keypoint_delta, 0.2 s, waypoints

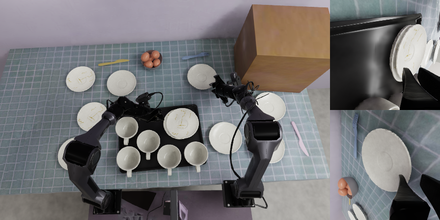R 224 975 508, -33 76 56, 39 65 -66, 28. L -39 946 335, 70 72 1, 72 -70 -4, 18. Camera 1033, -2 93 37, 100 2 0

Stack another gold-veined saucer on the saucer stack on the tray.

R500500500498497503502503497 L464479500507492528487510523
